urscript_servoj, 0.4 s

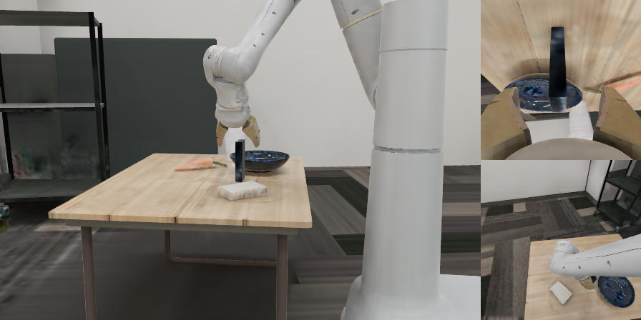R joints 2 24 42 115 -39 80 -25, 427 -207 112, 0 -57 -82, 100 -2 1, 86. Camera 237 1026 298, 15 -97 -19, -99 -15 0
servoj([0.0322, 0.4116, 0.7344, 1.9998, -0.6818, 1.3950, -0.4278])
rq_move(83)

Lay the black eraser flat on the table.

servoj([0.0263, 0.4408, 0.7246, 2.0075, -0.7010, 1.3761, -0.4167])
rq_move(170)
